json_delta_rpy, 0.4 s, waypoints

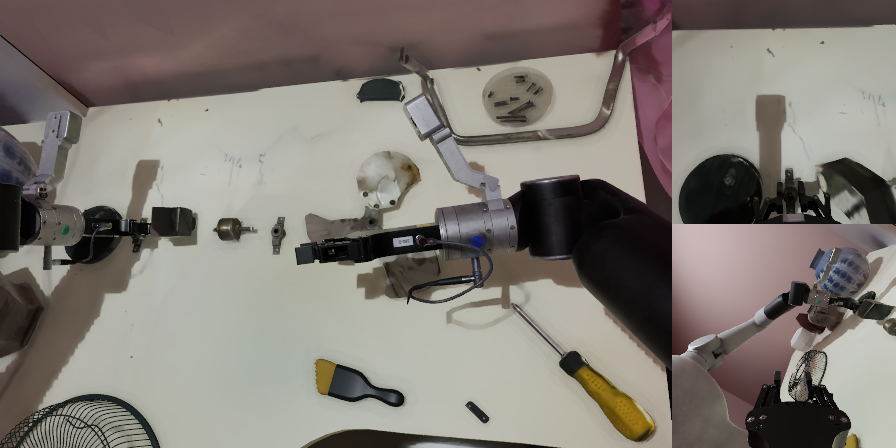R 334 15 191, -23 96 16, 43 25 -87, 32. L 423 405 21, 34 1 -94, 3 -100 0, 20. Camera 156 -195 700, 36 32 -87, 13 -95 -29

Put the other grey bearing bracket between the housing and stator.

{"right": {"position": {"x": -0.1, "y": 0.3, "z": 0.2}}, "left": {"position": {"x": -0.3, "y": 0.3, "z": -4.1}, "rotation": {"roll": -0.1, "pitch": -0.1, "yaw": 0.3}, "grip": 0.51}}
